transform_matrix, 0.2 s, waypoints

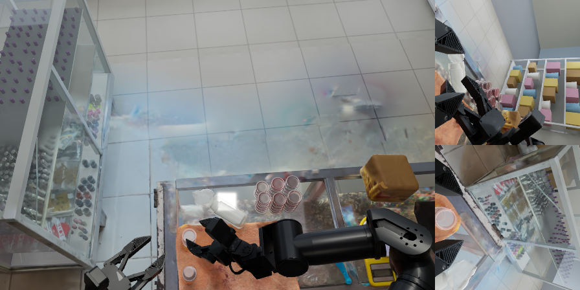R 369 97 164, 44 63 -64, 82 -57 0, 61. L 298 194 278, 71 -64 -31, -67 -74 0, 56. Camera 75 42 1258, 48 0 -88, 1 -100 1
right matrix: 0.366 0.821 0.439 0.369 0.525 -0.572 0.631 0.097 0.768 -0.001 -0.640 0.164; gripper: 0.061
left matrix: 0.224 -0.671 0.707 0.298 -0.208 -0.742 -0.637 0.194 0.952 -0.004 -0.306 0.278; gripper: 0.056

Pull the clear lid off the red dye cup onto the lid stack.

done
